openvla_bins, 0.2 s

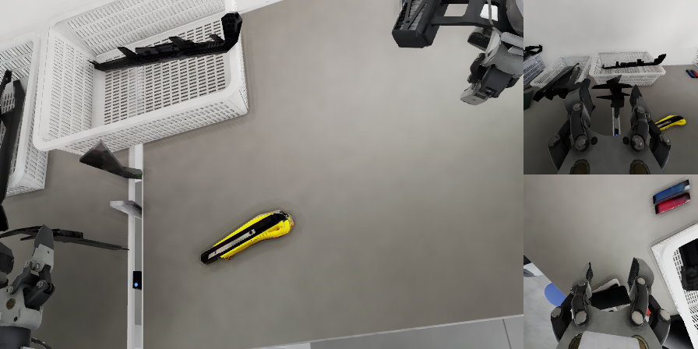R 262 -122 624, -1 20 98, 40 -90 19, 66. L -307 83 655, -7 -89 46, 94 -22 -27, 65. Camera 727, -36 -34 -87

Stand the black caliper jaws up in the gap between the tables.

128 128 128 128 128 128 140 130 131 139 123 126 130 52
